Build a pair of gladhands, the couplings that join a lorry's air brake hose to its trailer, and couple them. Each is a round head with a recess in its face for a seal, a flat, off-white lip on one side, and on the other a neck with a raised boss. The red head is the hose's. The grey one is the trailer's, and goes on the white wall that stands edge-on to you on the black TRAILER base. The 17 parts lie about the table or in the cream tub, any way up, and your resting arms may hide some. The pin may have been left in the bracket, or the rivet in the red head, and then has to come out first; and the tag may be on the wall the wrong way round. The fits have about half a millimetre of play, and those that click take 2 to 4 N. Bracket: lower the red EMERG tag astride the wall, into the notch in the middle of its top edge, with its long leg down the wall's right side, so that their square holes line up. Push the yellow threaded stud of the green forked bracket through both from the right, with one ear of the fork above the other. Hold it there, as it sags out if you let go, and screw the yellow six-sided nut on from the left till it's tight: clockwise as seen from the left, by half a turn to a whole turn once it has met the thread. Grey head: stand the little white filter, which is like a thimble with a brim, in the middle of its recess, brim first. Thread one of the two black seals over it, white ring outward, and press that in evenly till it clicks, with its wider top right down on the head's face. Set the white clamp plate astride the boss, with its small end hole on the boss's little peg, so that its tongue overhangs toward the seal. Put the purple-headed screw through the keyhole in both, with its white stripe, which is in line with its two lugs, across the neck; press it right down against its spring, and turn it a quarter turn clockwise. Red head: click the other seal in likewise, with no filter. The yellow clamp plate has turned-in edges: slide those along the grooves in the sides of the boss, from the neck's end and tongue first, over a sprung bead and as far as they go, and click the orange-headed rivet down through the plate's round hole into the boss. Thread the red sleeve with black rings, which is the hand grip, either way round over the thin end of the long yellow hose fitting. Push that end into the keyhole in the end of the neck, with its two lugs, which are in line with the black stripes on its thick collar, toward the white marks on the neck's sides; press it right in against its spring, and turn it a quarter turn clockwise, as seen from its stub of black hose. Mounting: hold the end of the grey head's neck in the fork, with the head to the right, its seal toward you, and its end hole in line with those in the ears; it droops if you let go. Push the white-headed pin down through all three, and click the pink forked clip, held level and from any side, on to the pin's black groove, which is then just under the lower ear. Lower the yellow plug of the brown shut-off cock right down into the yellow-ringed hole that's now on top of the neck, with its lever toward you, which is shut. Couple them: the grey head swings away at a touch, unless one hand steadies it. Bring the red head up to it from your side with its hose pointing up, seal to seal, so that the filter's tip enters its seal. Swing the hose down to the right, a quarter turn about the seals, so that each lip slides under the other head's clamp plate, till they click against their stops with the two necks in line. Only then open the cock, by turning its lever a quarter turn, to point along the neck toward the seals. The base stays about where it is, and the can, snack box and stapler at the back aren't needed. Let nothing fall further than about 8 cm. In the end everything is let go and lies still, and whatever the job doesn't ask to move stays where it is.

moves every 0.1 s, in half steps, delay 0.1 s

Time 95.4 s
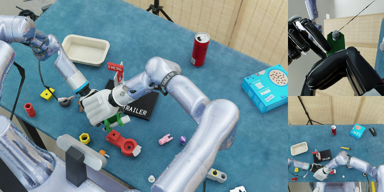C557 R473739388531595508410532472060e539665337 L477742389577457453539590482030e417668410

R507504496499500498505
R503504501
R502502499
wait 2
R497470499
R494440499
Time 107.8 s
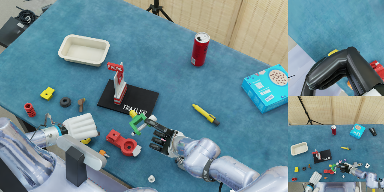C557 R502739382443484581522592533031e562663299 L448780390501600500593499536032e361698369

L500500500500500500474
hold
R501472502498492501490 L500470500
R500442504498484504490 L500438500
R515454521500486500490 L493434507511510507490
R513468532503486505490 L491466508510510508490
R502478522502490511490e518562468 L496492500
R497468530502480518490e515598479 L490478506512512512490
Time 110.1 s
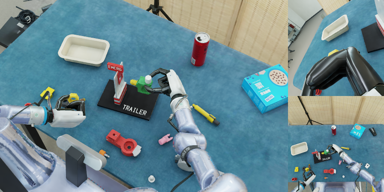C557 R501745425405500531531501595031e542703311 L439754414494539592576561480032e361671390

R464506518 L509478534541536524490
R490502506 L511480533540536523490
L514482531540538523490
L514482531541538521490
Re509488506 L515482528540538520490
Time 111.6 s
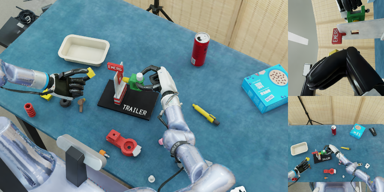C557 R495746428405500531531499595031e538703316 L452744432584467542522593529032e374657402

L516508514540536523490
L515510517540536523490
L515512517540536520490
L515514517540536520490e507510503
L515516517540536523490
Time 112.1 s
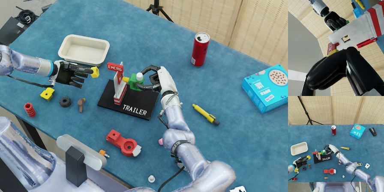C557 R495746428405500531531500595031e539702317 L456747435598478499519581556032e378657404

L518516517540536523490
L519518516540534523490
Re505488509 L536514509525520513490
Re506486510 L549512503506504501490
L531506497
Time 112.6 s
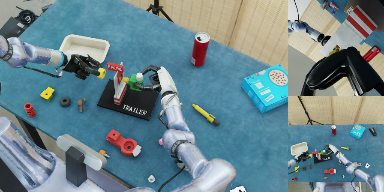C557 R495746428405500531531500595031e539701318 L462751438595501468524565572032e379661404

L510500501e485522491
Le485514491
hold
hold
hold
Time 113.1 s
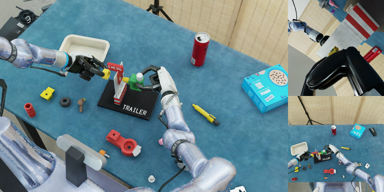C557 R495746428405500531531500595031e540700318 L464752438595500468524565572032e377666403

hold
hold
R497500499497502502490
R494498501491502505490
R490496504493502507490 Le489512493
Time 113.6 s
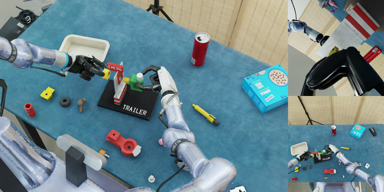C557 R495746428405501531531501595031e540700318 L464752438595500468524565572032e377666403

R490498504 Le488512491
R488498503 L496504498
R487498501
R487498501e500490512
R488498503e499488514
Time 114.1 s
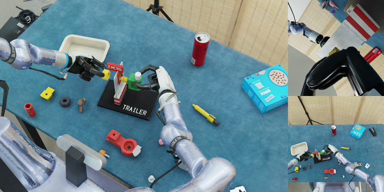C557 R493746429405500532532504595031e539700319 L464752438595500468525565572032e377667403

R488500503
R489500502
R491502501
R487502501
R487500501
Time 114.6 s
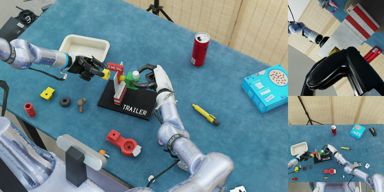C557 R491746430405500532532503595031e539699321 L464752438595500468524565572032e376667403

R488500503
R489502502e497490514
R487502501e498488515
R487502501
R484500501
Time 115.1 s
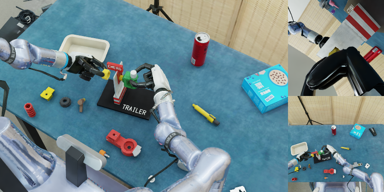C557 R490746431405500532532503595031e538698323 L464752438595500468524565572032e376667403

R484502501
R481502500
R483502499
R485502498
R489500497
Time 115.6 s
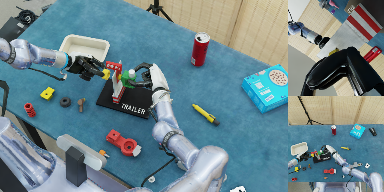C557 R488746431405500533532503595031e537698324 L464752438595500468524565572032e376667403

R493502497
R493502497
R493502497
R493502497
R493502497
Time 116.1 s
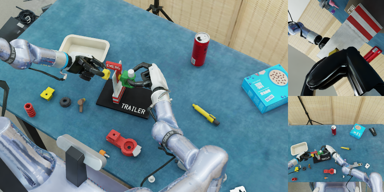C557 R488746431405500532532503595031e537698324 L464752438595500468524565572032e376667403

R496502498
R496502498
R496502498
R496502498
hold
hold
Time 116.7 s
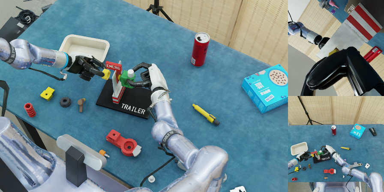C557 R487746431405500532532503595031e537698324 L464752438595500468524565572032e376667403

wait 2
R500500500
R503500501499498498490
hold
R503498501
R504498502
R503498505
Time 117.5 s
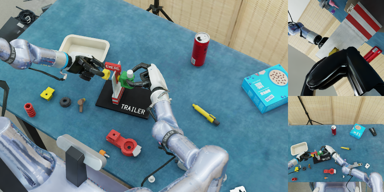C557 R487746431405500531531504595031e537697324 L464752438595500468524565572032e376667403

R503498505
R504500507e498488513
R505500504e500488512
R506502501
R506500501
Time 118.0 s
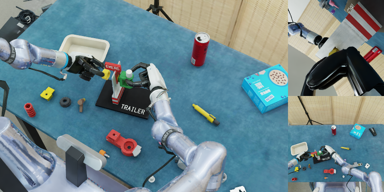C557 R486746431405500530530504595031e537696326 L464752438595500468524565572032e376667403

R504500500
R506498501
R506496501
R504498502
R505500504
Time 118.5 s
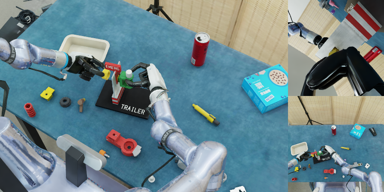C557 R486746431405501531531504595031e537696326 L464752438595500468524565572032e376667403

R505500504
R505500504e500492507
R505500504e500492507
R507498503
R508498502
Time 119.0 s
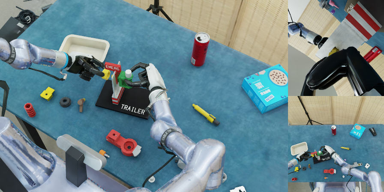C557 R485746431405500530530504595031e537695327 L464752438595500468524565572032e376667403

R508500502
R508500502
R507500503
R506500501
R504500502
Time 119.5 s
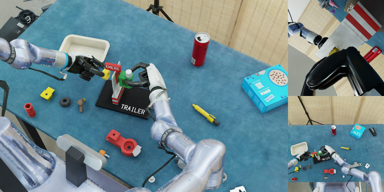C557 R486746431405500531531504595031e537695327 L464752438595500468524565572032e376667403

R503500501
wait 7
R501500502
R497500502500498500490
R494500501
R494500501
R494500501
R494500501
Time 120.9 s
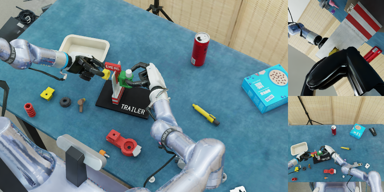C557 R486746431405501530530504595031e537695327 L464752438595500468524565572032e376667403

R496500500
R494500499
R494500499
R494500499
R494500499
R494500499
R494500499
R494500499
R494500499
R494500499
R494500499
R497500499
R502500499
R499500498
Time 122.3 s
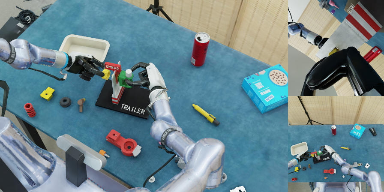C557 R486746432405501530530504595031e537695327 L464752438595500468524565572032e376667403

R496500498
R497498499
R496498500
R497500502
R497500502
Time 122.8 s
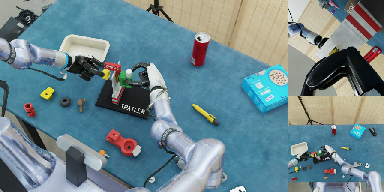C557 R486746432405501530530504595031e537694327 L464752438595500468524565572032e376667403

R497502502e496492509
R496502500e496492509
R494502499
R495500496
R493500497
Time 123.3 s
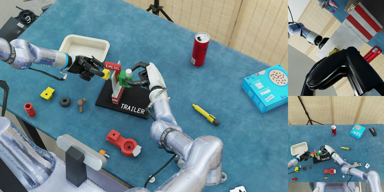C557 R486746432405501530530504595031e536694328 L464752438595500468524565572032e376667403

R493498497
R492500498
R493500500
R493500500
R493500500
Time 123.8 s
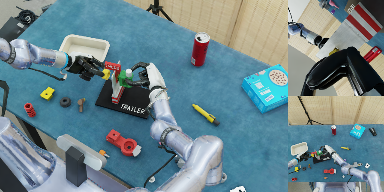C557 R486746432405501530530504595031e536693328 L464752438595500468524565572032e376667403

R493500500
R494500499
R494500499
R494500499
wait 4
R500500500
R503500501
R500498500
hold
hold
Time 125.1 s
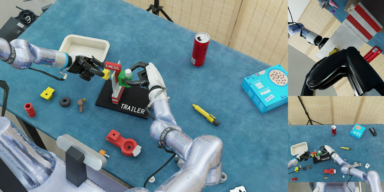C557 R485746432405501530530504595031e536693329 L464752438595500468524565572032e376667403

R501498502
hold
R499500503
hold
R500502500e498492508
Re500492507
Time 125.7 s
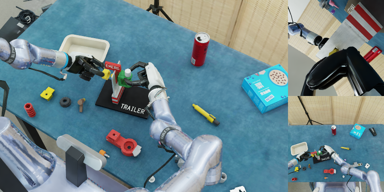C557 R485746432405500530530504595031e536693329 L464752438595500468524565572032e376667403

R499500498
R500498500
hold
hold
R500500500
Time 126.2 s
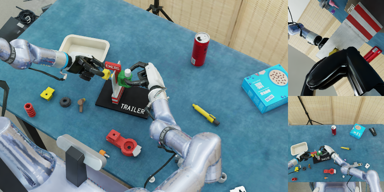C557 R485746432405501530530504595031e536692330 L464752438595500468524565572032e376667403

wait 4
R498500501
R497500502
R494500501
R494500501
R496500500
hold
hold
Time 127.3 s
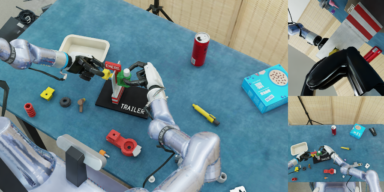C557 R484746432405501530530504595031e535692330 L464752438595500468524565572032e375668402

hold
L492498502503494501490
L483496506507486500490
L484496505503488498490e456556455
L495496503
L503496501
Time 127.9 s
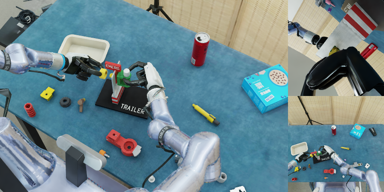C557 R484746432405501530530504595031e535692330 L462752439597500474520563575032e368677394

hold
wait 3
L502498496
L504498495
L509498495
L511500495
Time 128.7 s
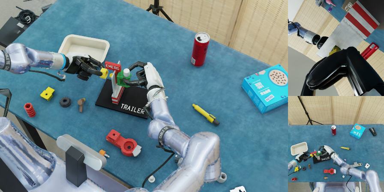C557 R484746432405501530530504595031e535692330 L463751438597500474520562575032e368678394

L512500497
L512500497
L511500495
L513498494
L511500495
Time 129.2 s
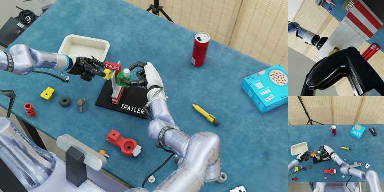C557 R484746432405501530530504595031e535692330 L465751437597500474520562575032e368680394

L512500497
L512500497
L511500495
L508498498
L506498499
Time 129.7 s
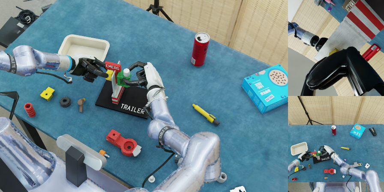C557 R484746432405501530530504595031e535692330 L468751437597501474520563575032e369683393

L503498498
L503498498
L503498498
L503496498
L503498498
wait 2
L506498499520498495490
L510498496543494490490
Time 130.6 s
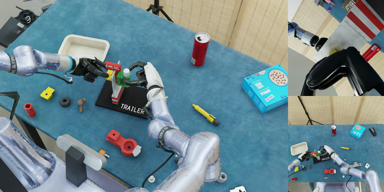C557 R484746432405501530530504595031e535692330 L468751437597501474520560577032e370686390

L505500497550494486490
L503500498549498484490
L503500498548500482490
L503500498548498482490
L502500496546498483490
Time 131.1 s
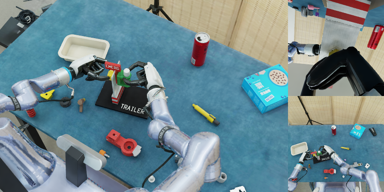C557 R484746432405501530530504595031e535692330 L469751436597500476523518596032e373712364

L504500495545500482490
L504500495547500481490
L504498495547500481490
L505498497544502480490
L505500497546502483490
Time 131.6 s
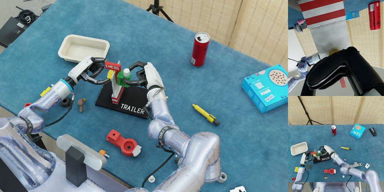C557 R484746432405501530530504595031e535692330 L469752436597497476522472593032e387720358

L507498496529502489529
L507496496517502501529e535494535
L507498496506502501521
L499506498499500503507
L498506501499500503505
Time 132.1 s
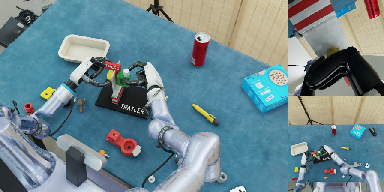C557 R484746432405501530530504595031e535692330 L470750436597494475520455587047e398719371

L498506501
L498508501
L498504501
hold
hold
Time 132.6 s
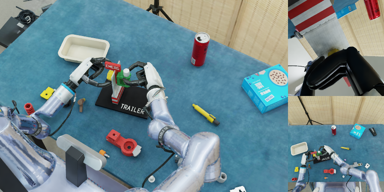C557 R484746432405501530530504595031e535692330 L470751436597495475520455587048e395718371

hold
L494500501470500509500
L486500504443500518500
L486498497425502523500e349450457
L496496486416504524500e396464446
L502490480415506522500e489516413
L505486481415506522500e552544433
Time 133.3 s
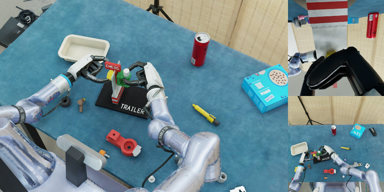C557 R484746432405501530530504595031e535692330 L468753439598500479521500598048e376713365

L501484483410506522500e560532498
L486490492406502530500e536496574
L476502499432498528486e512482577
L481502500466496521486e496480554
L494500499494500509480
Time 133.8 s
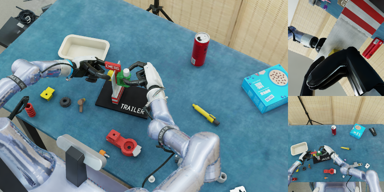C557 R484746432405501530530504595031e535692330 L469751437597500477520554582045e380715368

L502502496498502501485
L505500497500502500486
L503500498500502500486e493492507
L503500498500500500486e493494507
L503500498
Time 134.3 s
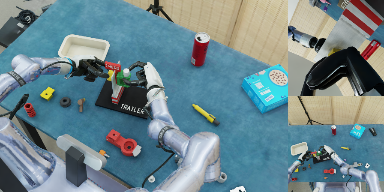C557 R484746432405501530530504595031e535692330 L468751437597502477518555581034e379713370

L503500498
L503500498524502493490
L505500497544500484490
L504500495551498480490
L504500495551498480490e474494465
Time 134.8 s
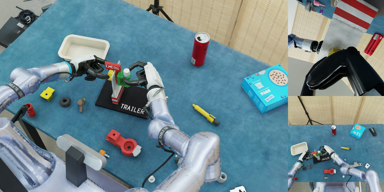C557 R484746432405501530530504595031e535692330 L469751437597502476522535591034e378715363

L504502495551498480490e478488495
R494500499 L500502493556502484490
R494500499 L501500494552502482490
R494500499 L501500494556502484490
R496500498 L501500494555502483490e584526537
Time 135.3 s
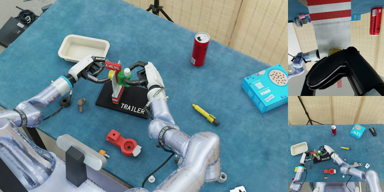C557 R484746433405501531531504595031e535692330 L469751437597497477523484596034e379716362

R496500498 L501500494553502484490
R494500499 L501500494532502492527
R497500499 L502500496513502499527e544500525
L501500497502504499515
L498496497499502498506
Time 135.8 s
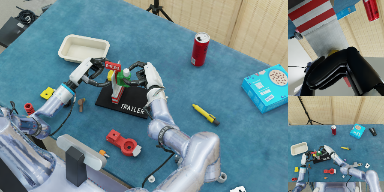C557 R484746432405501530530504595031e535692330 L470752436597496476520456588047e397719371

L499496498
L499496498
L497496499
L499496498
hold
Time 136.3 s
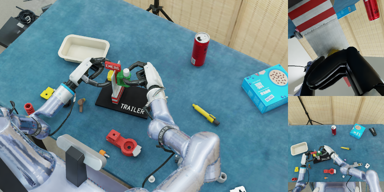C557 R484746432405501530530504595031e535692330 L470751436597495476520456588048e396719371

hold
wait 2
L496500500492502502500
L494500501483502506500
L492502502478500506500
L497502499478500506500
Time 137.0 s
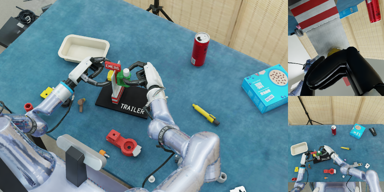C557 R484746432405501530530504595031e535692330 L469751436597496475522463590048e389717369

L500500500478500506500
L498498501478500506500
L498500501478500506500e461480501
L498500501478498506500e466480502
L502500499486500504486
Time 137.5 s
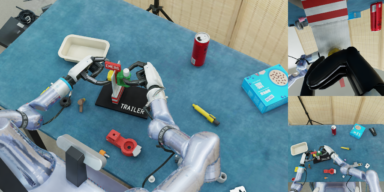C557 R484746432405501530530504595031e535692330 L469751436597497476524483596048e378714366

L503498498494500499486
L502500499499500498480
L504500500500500500485
L503502501501500502488
L502500499500500500489
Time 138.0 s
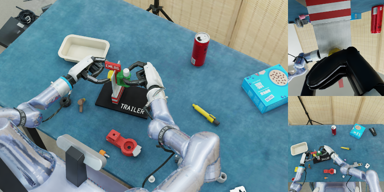C557 R484746432405501530530504595031e535692330 L469751436597497476524487596032e377713367

L503500498517500494489
L506500499535500488490
L503502498544500487490
L505502497545500489490
L505502497527500495530
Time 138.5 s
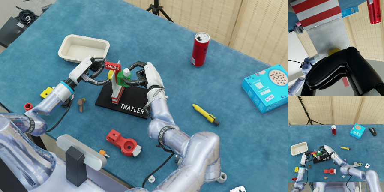C557 R484746432405501530530504595031e535692330 L469751436597494475521463590032e387717370

L503500498509500499530
L503500501500500500516
L499498503500500500505
hold
hold
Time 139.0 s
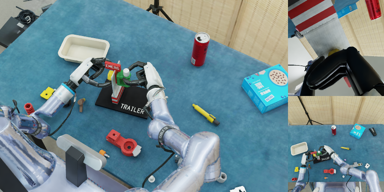C557 R484746432405501530530504595031e535692330 L470751436596495474521456587048e395718371

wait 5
L496500500472500508500
L492500502443500518500
L490500495425500523500e350450454
L497498483415504526500e396466442
L500490481413504523500e493524401
L504486479412506521500e562550422
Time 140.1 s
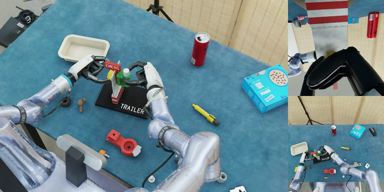C557 R484746432405501530530504595031e535692330 L469753439598499479521499598048e376713366

L500482481409504523500e566536490
L485488488404502531500e542500568
L475502494429498530486e516486575
L479502496461496521486e500480557
L492502498492500510480
